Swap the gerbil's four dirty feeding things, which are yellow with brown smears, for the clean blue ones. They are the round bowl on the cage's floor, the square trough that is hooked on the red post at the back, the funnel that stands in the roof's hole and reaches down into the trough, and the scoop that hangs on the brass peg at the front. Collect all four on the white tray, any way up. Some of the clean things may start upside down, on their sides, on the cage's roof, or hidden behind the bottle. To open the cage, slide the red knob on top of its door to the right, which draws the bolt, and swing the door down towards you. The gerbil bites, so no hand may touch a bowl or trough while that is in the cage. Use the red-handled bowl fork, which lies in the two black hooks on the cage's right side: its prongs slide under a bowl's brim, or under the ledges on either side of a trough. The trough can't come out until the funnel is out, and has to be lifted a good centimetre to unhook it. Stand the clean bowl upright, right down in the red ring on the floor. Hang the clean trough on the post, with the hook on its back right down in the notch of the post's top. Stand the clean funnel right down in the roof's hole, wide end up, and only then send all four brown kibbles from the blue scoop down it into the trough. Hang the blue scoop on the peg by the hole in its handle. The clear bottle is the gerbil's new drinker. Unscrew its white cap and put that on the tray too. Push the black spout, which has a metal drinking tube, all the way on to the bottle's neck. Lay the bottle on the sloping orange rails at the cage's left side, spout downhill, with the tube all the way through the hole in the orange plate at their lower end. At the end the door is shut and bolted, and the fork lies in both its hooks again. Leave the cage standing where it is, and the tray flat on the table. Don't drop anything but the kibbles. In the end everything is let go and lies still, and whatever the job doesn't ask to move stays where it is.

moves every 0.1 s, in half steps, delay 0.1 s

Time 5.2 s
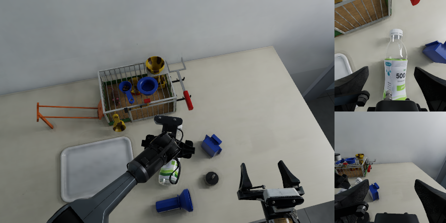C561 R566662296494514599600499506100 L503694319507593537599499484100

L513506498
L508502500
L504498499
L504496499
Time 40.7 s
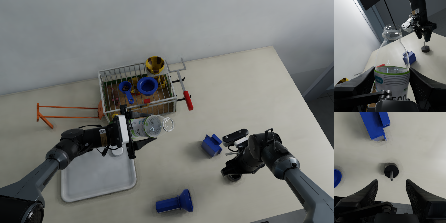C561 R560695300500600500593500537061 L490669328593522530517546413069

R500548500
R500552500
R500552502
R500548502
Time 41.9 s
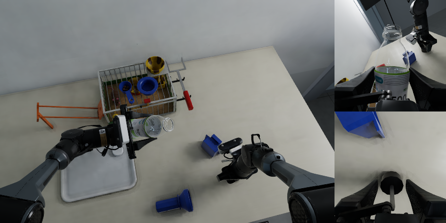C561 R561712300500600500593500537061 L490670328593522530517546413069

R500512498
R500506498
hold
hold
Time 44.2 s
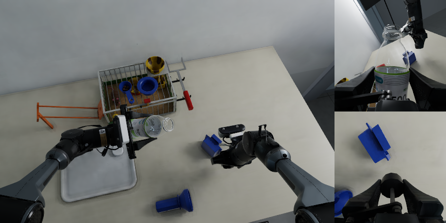C561 R552698309489599508598509517046 L490670328593522530517546413069

R419392562520532534490
R418384556520530536490
R417380549517528540490
R415374539514526541490
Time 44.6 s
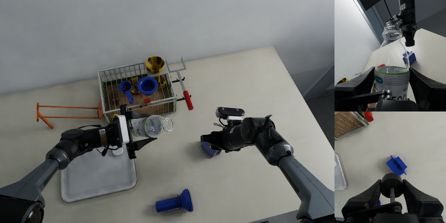C561 R540683319474594521596526500046 L490670328593522530517546413069

R413370530512524545490
R412370514505520546490
R412370503503518547490
R415380486495516546490
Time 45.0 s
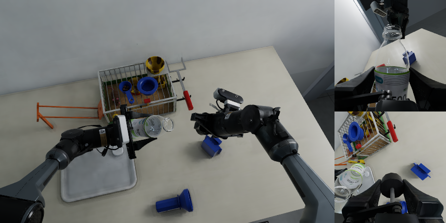C561 R527665325457585530586548487046 L490670328593522530517546413069

R417390474491514547490
R431416466487510538490
R445440467486506530490
R459458470488504522490
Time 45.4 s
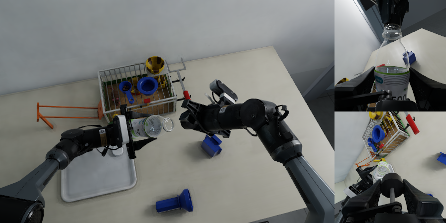C561 R515651323442576529572565475046 L490670328593522530517546413069

R468464474493502517490
R476466479495500513490
R478474486500500510490
R480482490503498507490
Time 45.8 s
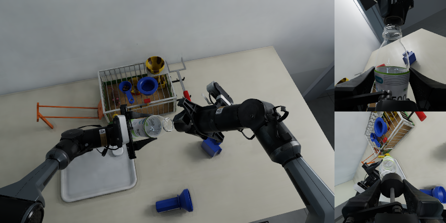C561 R510649320437573525565568467046 L490670328593522530517546413069

R481488494503498505490
R484490497
R486494499
R485496501
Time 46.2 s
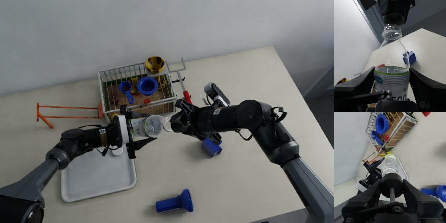C561 R508649319435572525565569468046 L490670328593522530517546413069

R488496500
R492496500
R494494499
R494494499
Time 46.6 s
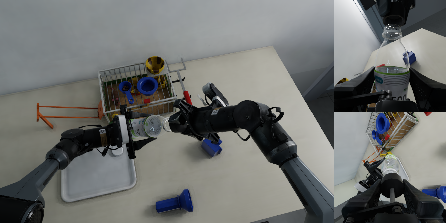C561 R507649319435572525564569468046 L490670328593522530517546413069

R494492499
R494492499
R496492499
R496494499
R498494500
R500496500
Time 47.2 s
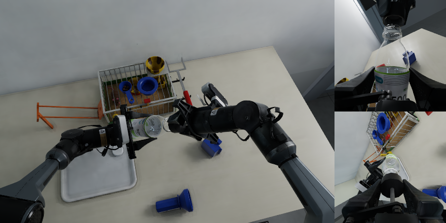C561 R507649319435571525564570468046 L490670328593522530517546413069

R500496500
R500496500
R500496500
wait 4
R500498502
R498500502
R495504505
R493506507
R493508507
R495510507
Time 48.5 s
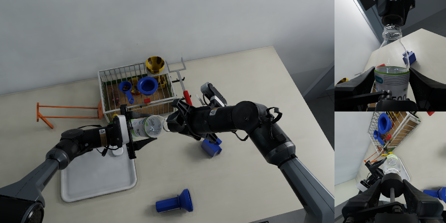C561 R506649320434571526564570469046 L490670328593522530517546413069

R497510506
R497510504
R497512504
R495512505
R493516507
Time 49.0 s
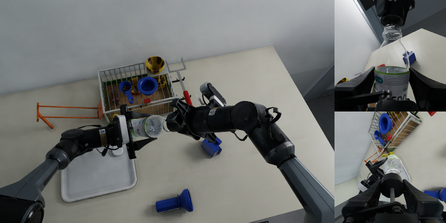C561 R506649320434571526564571469046 L490670328593522530517546413069

R491518506
R489518506
R489518506
R491518504
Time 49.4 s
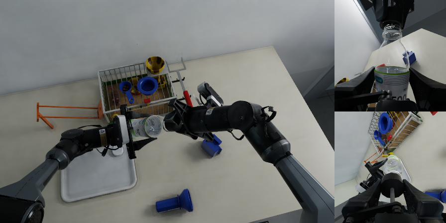C561 R504650321434570527564571469046 L490670328593522530517546413069

R493518503
R496516501
R498514500
R498514498
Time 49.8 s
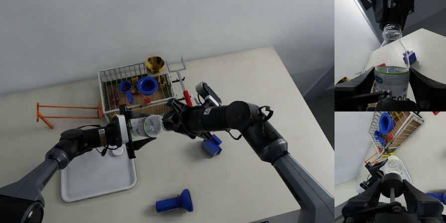C561 R503651322434570527563571470046 L489670329593522530518546413069

R498514498
R498514498
R500512498
R500508498 L502496498
R500506498 L502496498
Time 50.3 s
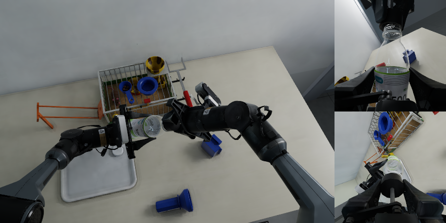C561 R503652322434571527564571469046 L489670329593523530517546413069

R500506498 L502494498
R500506498 L502494498
R500504498 L502496498
R500504498 L502496498
R500504498 L502496498
R500504498 L502496498
L502496498
L502496498
L502496498
R502500498 L502496498
R505500497 L502496498
R505498497 L502496498
R507498497 L502496498
R507498497 L502496498
R505498497 L502496498
R505496497
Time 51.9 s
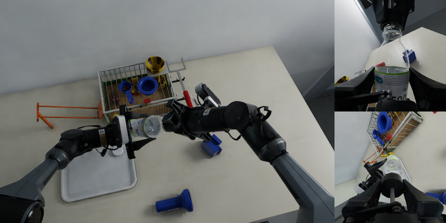C561 R503652321434571526564570469046 L489671329593523530517546413069

R505498497
R505498497
R505500497
R504498499
R502494500 L493504507
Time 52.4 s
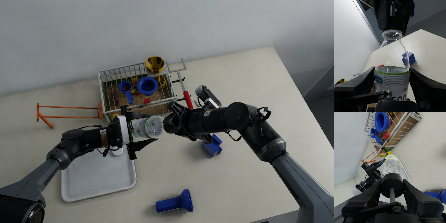C561 R504654320435572524564570468046 L491670328593521529517545412069

R504494503 L490504508
R504496503 L490504508
R506496503 L493504507
R506496503 L493504507
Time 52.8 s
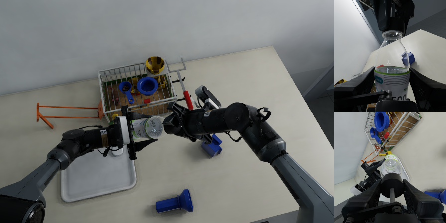C561 R504654320434572524564570468046 L491670327593521528516545412069

R506494503 L493502507
R503492505 L493502505
R503492505 L495502505
R501492504 L495502505
R499490506 L495500505
R499490506 L495500505
R497490506 L495502505
R497490506 L495502503
R497490506 L495502503
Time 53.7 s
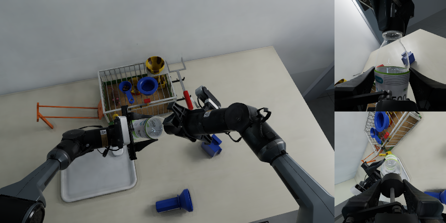C561 R504654320434571524564570468046 L491670327593522529516545412069

R497492506 L497502504
R499492504 L497502504
R499492504 L498504502
R499494504 L498504502
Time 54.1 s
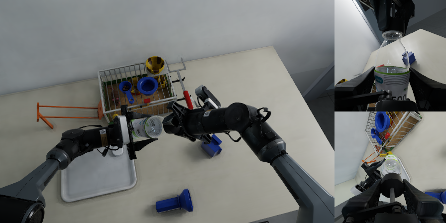C561 R503654321434571525564570468046 L490669328593522529516546413069

R500496502 L498504500
L500506500
L500506500
L500506500
L500504500
L500506500
L500504500
R498500502 L500504500
R495502503
R491508504
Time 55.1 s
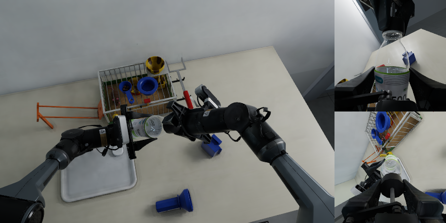C561 R503653321434571525564570469046 L490669328593522529517546413069

R486514508
R482520509 L503502496
R480522506 L505500493
R483520503 L510498490
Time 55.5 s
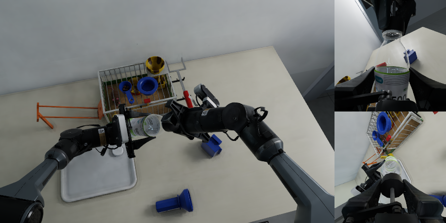C561 R502654322435571527564571469046 L489670329592523532518546413069

R484518499 L512496488499504496490
R486518497 L512494490
R488516498 L510494490
R489514496 L510492490
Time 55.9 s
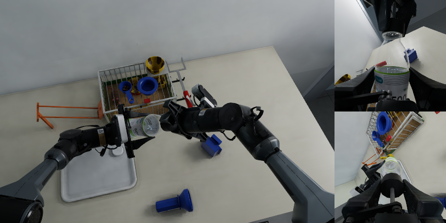C561 R501655323435571527564571469046 L488671330592523532519545413069

R495508495 L507496493
R499504496 L505498495
R501502494 L505498495
R503498493 L505498495
